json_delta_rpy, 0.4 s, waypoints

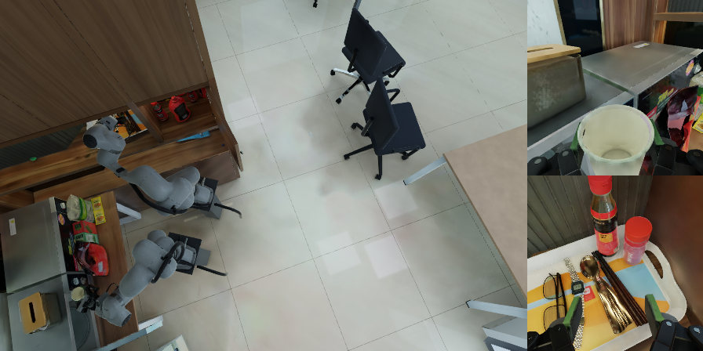R 374 -451 602, 21 -71 -67, -96 -29 0, 74. L 360 523 347, 97 -18 -16, -18 -98 0, 68. Camera -619 173 2121, 6 -29 -95, -98 -21 0

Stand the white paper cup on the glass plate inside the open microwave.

{"right": {"position": {"x": -0.1, "y": 0.0, "z": -0.1}}, "left": {"position": {"x": -35.2, "y": -5.7, "z": -3.5}, "rotation": {"roll": -0.7, "pitch": -3.4, "yaw": 2.1}}}
